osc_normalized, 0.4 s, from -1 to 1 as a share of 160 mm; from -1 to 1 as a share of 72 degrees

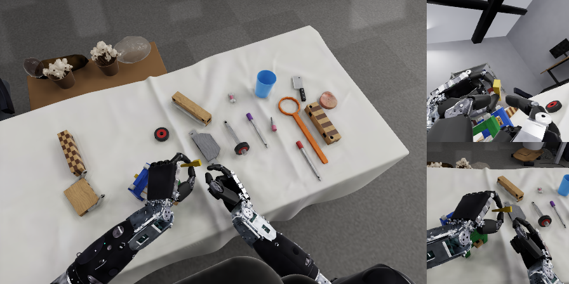R 352 -96 113, 72 53 45, 69 -50 -52, 19, tips 27 22 142, 16 63 140, 2 26 75, -14 30 76, -32 34 79. L 385 -60 122, 48 -73 -49, 74 5 67, 9, tips -15 32 138, -5 65 134, 6 33 70, 22 35 69, 39 39 69. Camera 125 -7 764, 41 -18 -89, -39 -92 1

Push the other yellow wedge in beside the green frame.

[0.085, 0.070, 0.047, -0.003, 0.001, 0.002, 0.49, 0.000, 0.000, 0.000, 0.000, 0.000, 0.000, 0.000, 0.000, 0.000, 0.000, 0.000, 0.000, 0.000, 0.000, 0.000, 0.000, 0.000, 0.000, 0.000, 0.000, 0.000, 1.00, 0.000, 0.000, 0.000, 0.000, 0.000, 0.000, 0.000, 0.000, 0.000, 0.000, 0.000, 0.000, 0.000, 0.000, 0.000]
